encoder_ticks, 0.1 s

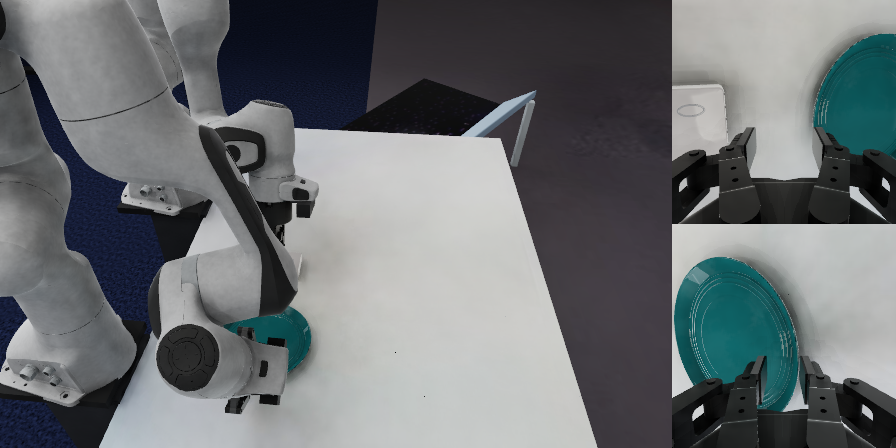R joints 19 6 -34 -163 61 142 -116, 289 -262 44, 0 51 -86, -1 -86 -51, 26. L joints -17 9 -32 -155 -79 172 -16, 289 -37 62, 1 -35 -94, 2 -94 35, 45. Camera 482 -734 792, -7 76 -65, 100 10 0
2270,2119,1660,196,2742,3659,723,26,1860,2148,1681,286,1147,4000,1866,45

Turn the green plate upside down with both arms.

2270,2143,1667,207,2773,3659,691,26,1892,2216,1663,361,899,3957,2141,34
